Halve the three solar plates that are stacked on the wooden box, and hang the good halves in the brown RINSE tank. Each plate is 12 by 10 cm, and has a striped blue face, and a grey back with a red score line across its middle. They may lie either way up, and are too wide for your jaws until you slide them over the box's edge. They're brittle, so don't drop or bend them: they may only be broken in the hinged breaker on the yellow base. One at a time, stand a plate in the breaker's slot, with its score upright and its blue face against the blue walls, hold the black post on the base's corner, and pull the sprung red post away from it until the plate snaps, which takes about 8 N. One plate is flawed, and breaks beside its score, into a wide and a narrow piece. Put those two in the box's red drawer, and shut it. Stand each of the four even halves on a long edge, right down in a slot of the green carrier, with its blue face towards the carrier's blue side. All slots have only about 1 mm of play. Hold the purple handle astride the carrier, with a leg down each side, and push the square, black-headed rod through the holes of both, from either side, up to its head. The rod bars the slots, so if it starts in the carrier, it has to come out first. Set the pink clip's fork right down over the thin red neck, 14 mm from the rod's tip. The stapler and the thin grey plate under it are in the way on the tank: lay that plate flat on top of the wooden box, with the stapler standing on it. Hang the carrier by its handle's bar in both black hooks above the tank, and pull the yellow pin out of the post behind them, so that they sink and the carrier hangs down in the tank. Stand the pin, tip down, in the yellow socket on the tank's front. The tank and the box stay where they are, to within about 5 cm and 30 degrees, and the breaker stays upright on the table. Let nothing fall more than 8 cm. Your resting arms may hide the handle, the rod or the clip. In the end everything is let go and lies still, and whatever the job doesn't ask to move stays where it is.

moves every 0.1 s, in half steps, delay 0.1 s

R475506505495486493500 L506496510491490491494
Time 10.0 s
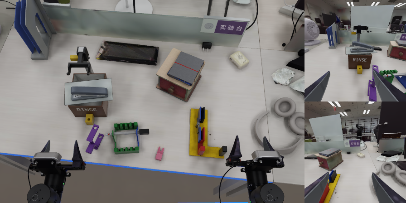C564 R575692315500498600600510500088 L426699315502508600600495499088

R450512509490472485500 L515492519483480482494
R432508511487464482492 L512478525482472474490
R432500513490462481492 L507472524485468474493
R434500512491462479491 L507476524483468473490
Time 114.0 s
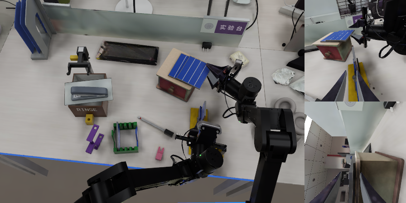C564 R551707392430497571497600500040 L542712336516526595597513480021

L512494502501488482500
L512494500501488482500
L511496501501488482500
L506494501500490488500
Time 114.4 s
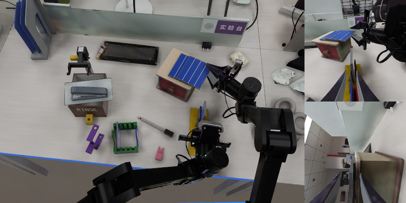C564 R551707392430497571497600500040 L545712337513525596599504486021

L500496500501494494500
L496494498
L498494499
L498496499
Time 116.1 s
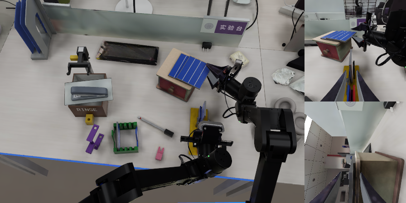C564 R551707392430497571497600500040 L546711337511524596599500489021

L504510548
L506504526
L506500510
L510498499500504500479
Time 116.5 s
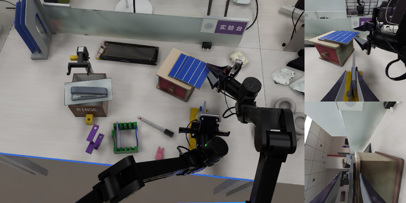C564 R551707392430497571497600500040 L545714346509524597600500491021

L507498499498502499479
L503500499500502500491
hold
hold
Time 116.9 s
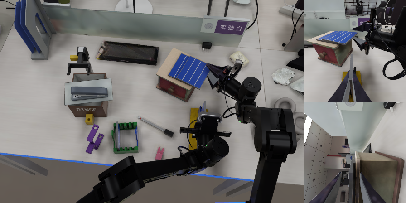C564 R551707392430497571497600500040 L546713346511524596599500489005

hold
L500470500
L500440500
L497414501
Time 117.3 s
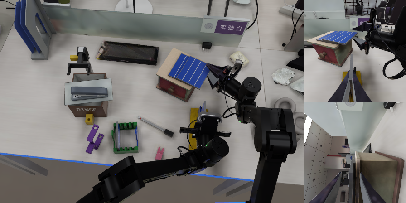C564 R551707392430497571497600500040 L546712345511525596599501489005

L495402502
L482412495500510512496
L471424491500522525496
L466452488502530530496
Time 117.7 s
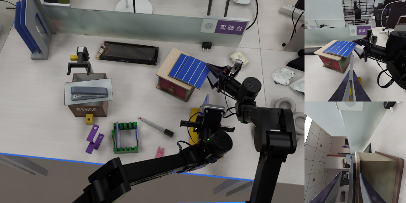C564 R551707392430497571497600500040 L545697344514525596599504484005

L465480490503530531496
L466498491502530533496
L470498488503532531496
L470490488503532529496
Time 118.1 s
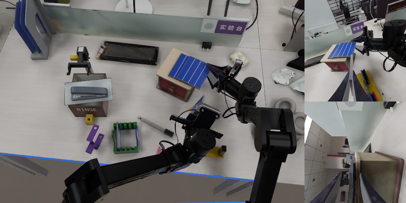C564 R551707392430497571497600500040 L538695342527530591590525465005

L469490490503532529496
L467494489503532529496
L466500486503534531496
L467502485503534531496
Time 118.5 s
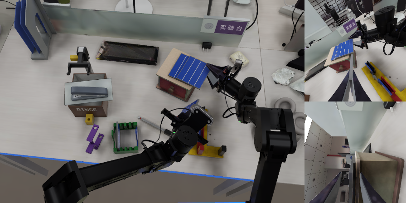C564 R551707392430497571497600500040 L531694339539536585576540448005

L469500486503532531496
L468500487503532531496
L466502486502534533496
L465504485502534533496
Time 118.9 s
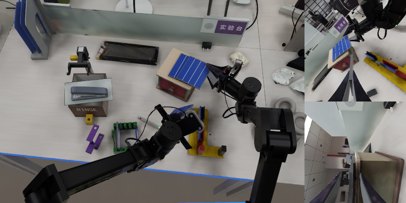C564 R551707392430497571497600500040 L524695337547544576554554435005

L466504484501532532496
L466506484501532532496
L464506483501534532496
L464506483502534533496
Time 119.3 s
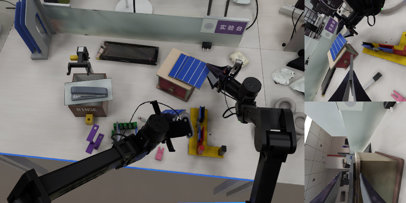C564 R551707392430497571497600500040 L518696335551553568532562428005

L464506483502534533496
L464506483501534532496
L464502483501534532496
L464500483502534530496
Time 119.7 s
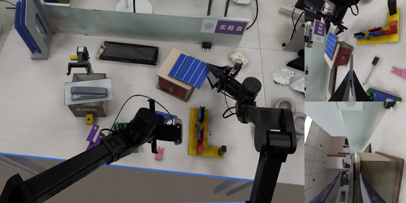C564 R551707392430497571497600500040 L509698332551565556500566425005

L465502481501534532496
L464504483501534532496
L462504482501534532496
L462504482501534532496
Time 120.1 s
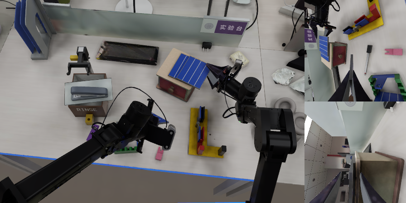C564 R551707392430497571497600500040 L502699330547575546471563428005

L462502482499536531496
L463504480499536531496
L461508479499534531496
L461512479498534533496
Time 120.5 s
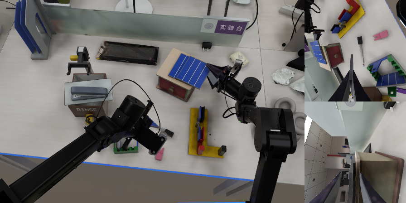C564 R551707392430497571497600500040 L495699327540583538445555437005

L459510482498534533496
L459508482498534533496
L458510482500532534496
L458510482500532534496
